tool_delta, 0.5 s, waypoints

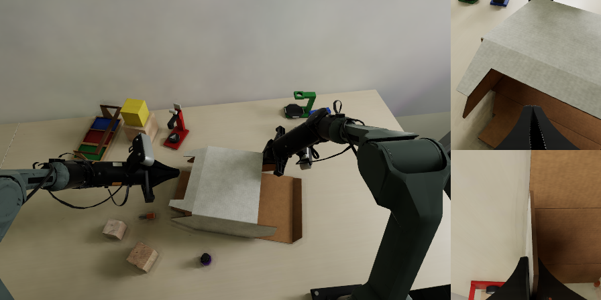R 108 652 414, -57 82 7, -15 -2 -99, 2. L -138 608 345, 85 45 26, 31 -4 -95, 0. Camera 723, 0 82 57, 100 0 0

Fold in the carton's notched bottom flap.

R492483502490501479498 L513497496499504505500
